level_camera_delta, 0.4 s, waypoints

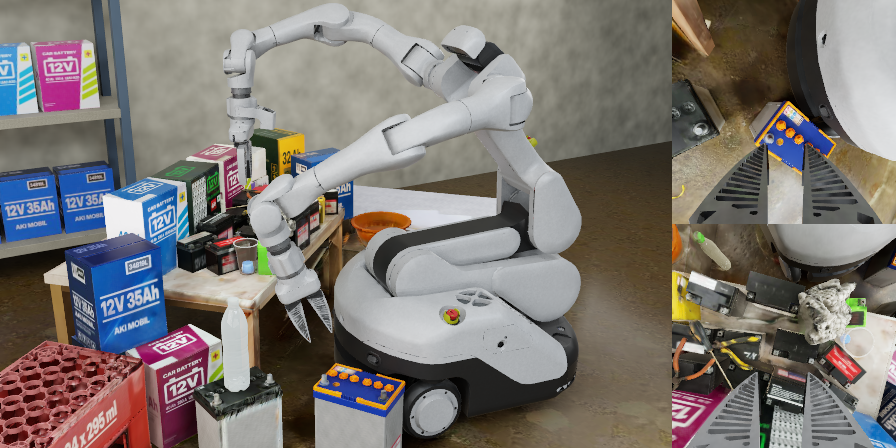R -267 628 2127, 0 100 1, -11 1 -99, 59. L -43 857 1599, 35 93 10, 91 -36 19, 45. Camera 861, 0 34 94, 100 0 0

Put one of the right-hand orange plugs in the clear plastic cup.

R498497496499500501501 L509526515489506503493
